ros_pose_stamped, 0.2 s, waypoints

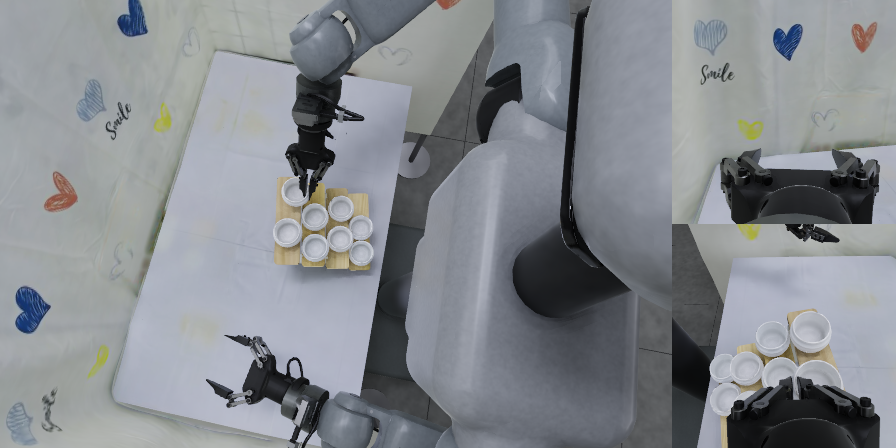R 299 -142 238, 0 56 -83, 100 1 1, 9. L 408 209 214, 94 -15 -30, -16 -99 -2, 89. Camera 198 60 1029, 4 -19 -98, -98 -19 0
right_pose: {position: {x: 0.2989, y: -0.1424, z: 0.2378}, orientation: {x: -0.671, y: -0.680, z: -0.211, w: 0.207}}
right_gripper: {position: 0.0088}
left_pose: {position: {x: 0.4083, y: 0.2091, z: 0.2137}, orientation: {x: 0.803, y: -0.071, z: 0.590, w: 0.041}}
left_gripper: {position: 0.0894}

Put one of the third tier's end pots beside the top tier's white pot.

right_pose: {position: {x: 0.3056, y: -0.1340, z: 0.2308}, orientation: {x: -0.669, y: -0.683, z: -0.206, w: 0.208}}
right_gripper: {position: 0.0000}
